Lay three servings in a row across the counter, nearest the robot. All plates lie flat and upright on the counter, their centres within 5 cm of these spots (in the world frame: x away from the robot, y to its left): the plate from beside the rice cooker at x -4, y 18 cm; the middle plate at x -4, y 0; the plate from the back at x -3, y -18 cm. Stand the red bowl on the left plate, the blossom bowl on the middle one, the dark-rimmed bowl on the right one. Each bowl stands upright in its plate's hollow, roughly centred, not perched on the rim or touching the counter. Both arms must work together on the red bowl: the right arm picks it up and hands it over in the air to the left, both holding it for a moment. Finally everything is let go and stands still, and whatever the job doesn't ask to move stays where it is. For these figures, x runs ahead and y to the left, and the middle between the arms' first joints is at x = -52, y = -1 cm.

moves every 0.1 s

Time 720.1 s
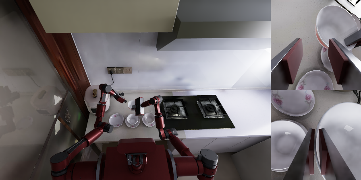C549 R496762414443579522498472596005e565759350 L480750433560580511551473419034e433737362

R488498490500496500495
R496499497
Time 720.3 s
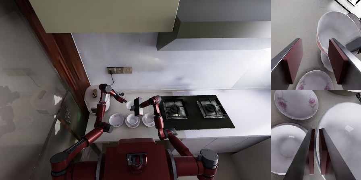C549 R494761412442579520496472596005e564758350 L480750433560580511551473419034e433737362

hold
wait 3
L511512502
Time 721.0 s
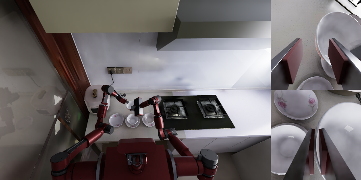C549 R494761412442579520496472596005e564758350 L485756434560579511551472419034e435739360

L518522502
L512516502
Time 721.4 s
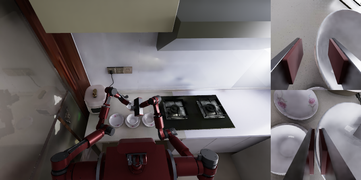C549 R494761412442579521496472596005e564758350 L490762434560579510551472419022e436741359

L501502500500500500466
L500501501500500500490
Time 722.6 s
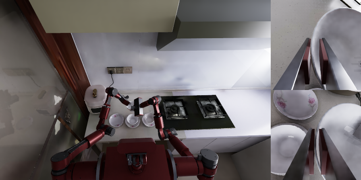C549 R494761412442579520496472596010e564759349 L491763434560579510551472419008e437742358

R500500500500500500521
R501500500499501500510 L500500500500500500494
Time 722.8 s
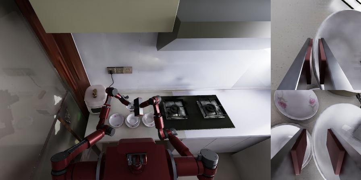C549 R494761412442579520495472596026e564759349 L491763434560580510551472418007e437742358

L500500500500500500494
L500500500500500500494
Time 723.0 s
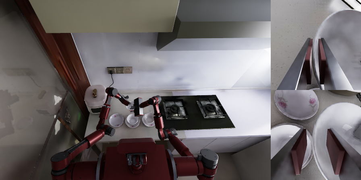C549 R494761412442579520496473596026e564759350 L491763434560580510551472418007e437742358

hold
R506491498
R513482495
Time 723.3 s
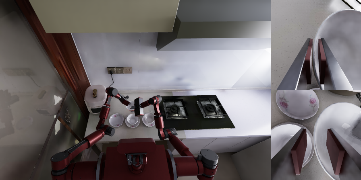C549 R495759411443579520496473596026e564758350 L491763434560580510551472418007e437742358

R517476494
R518474494
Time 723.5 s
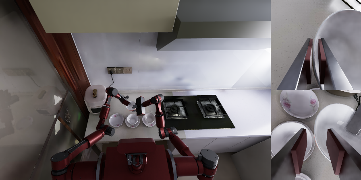C549 R499754410443579520496473596026e565756352 L491763434560580510551472418007e437742358

R516477495
R514480495
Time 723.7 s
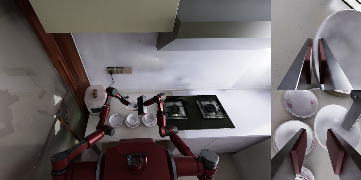C549 R503749409443579520496473596026e566755354 L491763434560580510551472418007e437742358

R508490497
R502497500
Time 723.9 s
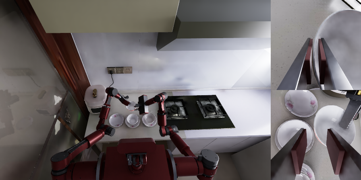C549 R504747408443579520496472596026e566754355 L491763434560580510551472418007e437742358

hold
hold
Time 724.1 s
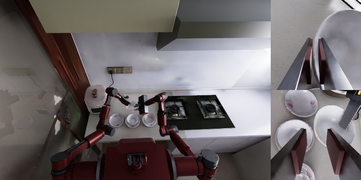C549 R504747408443579520496472596026e566754355 L491763434560580510551472418007e437742358

R514501497501505502540 L485505491500491500494
R528501494502510505540 L470509482500483500494
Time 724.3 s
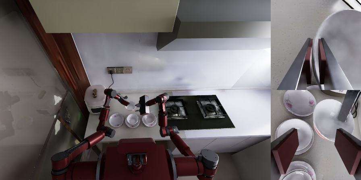C549 R508747408442578524501471596057e568757353 L486763432559579516558473423007e437747354

R543503492502514507540 L457518472499477500494
R552504490503518507526 L449518467499473500494
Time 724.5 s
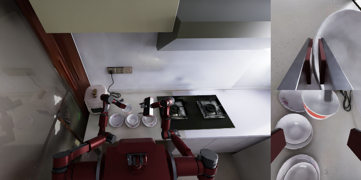C549 R517747406441574532514470594087e572763349 L477766426555579527572473436007e439757346

R557505489503520508509 L445521464499471500494
R558504489503520508500 L445520464499470500494
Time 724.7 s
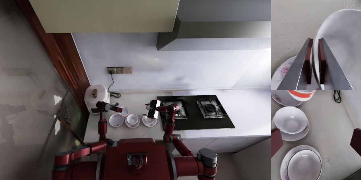C549 R530748405442569543530470590091e577769344 L465770418547580538584472453007e441766336

R556504490503519508500 L445521464499470500494
R553504490503518507500 L446520465499470501494
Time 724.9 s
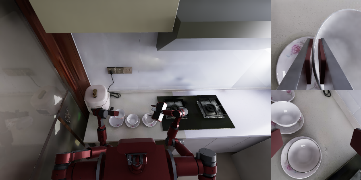C549 R541749403444565552544470585091e581774339 L453774411537580547593473474007e442773326

R541504492502514506500 L460527473499473501494
R530503494501510504500 L474534482499476500494
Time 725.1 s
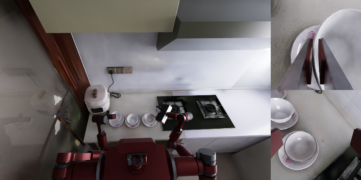C549 R549749402447562558553471580091e584777335 L446779405526580554596473493007e445777317

R516502497501505502500 L487529490499484500494
R505501499 L496522496499491500494
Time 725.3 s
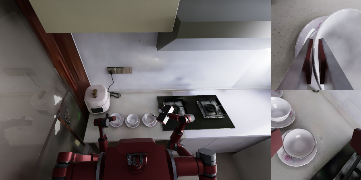C549 R552750402448561559555471578091e584778333 L444785404521581555596473503007e446780309

L500514499500497500494e497507487
L500511499e494506492
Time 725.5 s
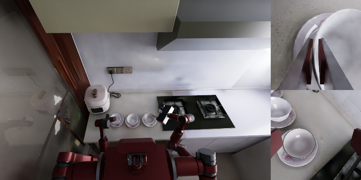C549 R552750401448561559555471578091e584778333 L444788403520581555596473504007e446781307

L500507500500500500516
L501503500500500500516
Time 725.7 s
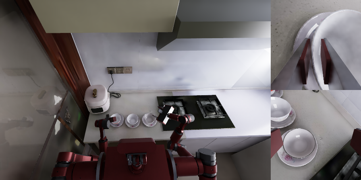C549 R552750401448561559555471578091e584778333 L444789404520580556596473504018e446781306

L500501500500500500508
hold
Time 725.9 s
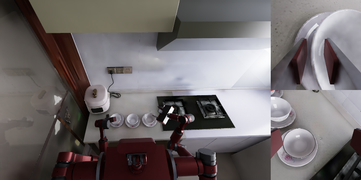C549 R552750401448561559555471578091e584778333 L444789404520580556596473504022e446781306

hold
hold
L497486491500500500514
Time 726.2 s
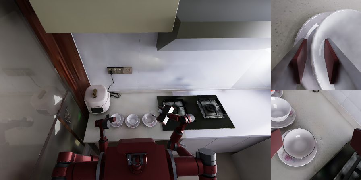C549 R552750401448561559555471578091e584778333 L444788403520581556596473504027e446781307

L493472482500500500514
L480463479500500500540
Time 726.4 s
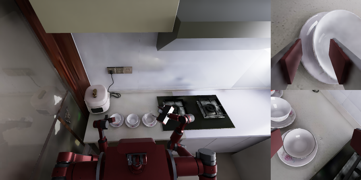C549 R552750401448561559555471578091e584778333 L442782398520581555596473504047e446780309

L468460479500500500540
L465471486501500500533
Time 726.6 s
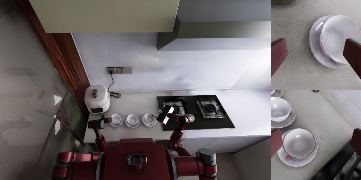C549 R552750401448561559555471578091e584778333 L435774394520581556596473504081e445778315

L464483492501500500517
L479492496
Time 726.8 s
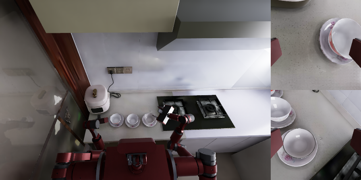C549 R552750401448561559555471578091e584778333 L428771392520580556596473505091e441777319

L494496500
hold
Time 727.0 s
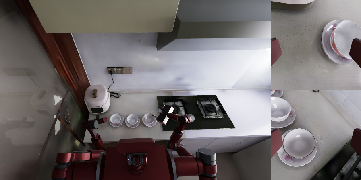C549 R552750401448561559555471578091e584778333 L427770392520580556596472505091e441777320

hold
hold
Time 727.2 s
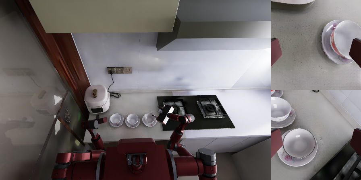C549 R552750401448561559555471578091e584778333 L427770392520580556596472505091e441777320

hold
hold
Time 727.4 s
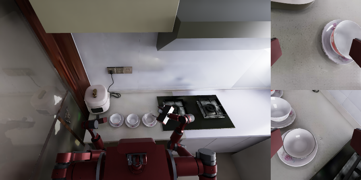C549 R552750401448561559555471578091e584778333 L427770392520580556596473505091e441777320

hold
hold
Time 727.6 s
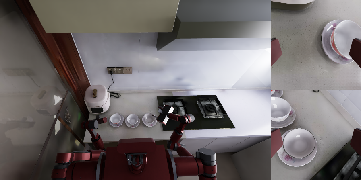C549 R552750401448561559555471578091e584778333 L427770392520580556596473505091e441777320

hold
hold
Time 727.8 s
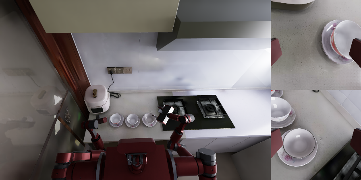C549 R552750401448561559555471578091e585778333 L427770392520580556596473505091e441777320

hold
hold
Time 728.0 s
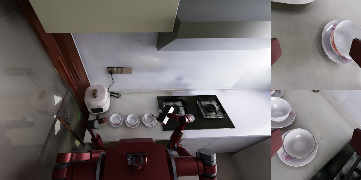C549 R552750401448561559555471578091e585778333 L427770392520580556596473505091e441777320

done
